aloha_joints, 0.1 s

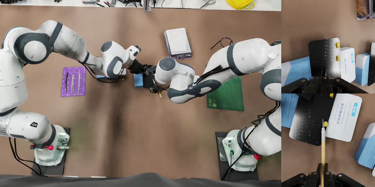R joints 31 20 26 -132 -20 150 50, 280 -76 58, 4 1 -100, 36 -93 1, 7. L joints -6 42 -42 -125 -10 180 -25, 409 12 45, 1 -57 -82, 0 -82 57, 1. Camera -150 25 1118, 36 1 -93, 3 -100 0
[-0.104, 0.738, -0.738, -2.174, -0.168, 3.147, -0.435, 0.01, 0.544, 0.357, 0.451, -2.299, -0.357, 2.624, 0.881, 0.08]

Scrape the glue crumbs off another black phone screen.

[-0.099, 0.763, -0.743, -2.165, -0.165, 3.147, -0.429, 0.00, 0.572, 0.344, 0.424, -2.308, -0.314, 2.629, 1.091, 0.00]
